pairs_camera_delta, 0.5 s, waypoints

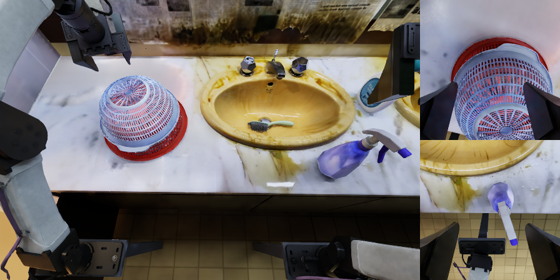R 340 -78 332, 0 0 100, 100 2 0, 87. L -283 -223 531, -14 0 99, 96 -26 13, 87. Camera 558, 0 -46 -89

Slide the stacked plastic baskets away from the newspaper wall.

L: position x=+5 y=-13 z=+17 rotation rx=+1.8 ry=-2.4 rz=-2.1
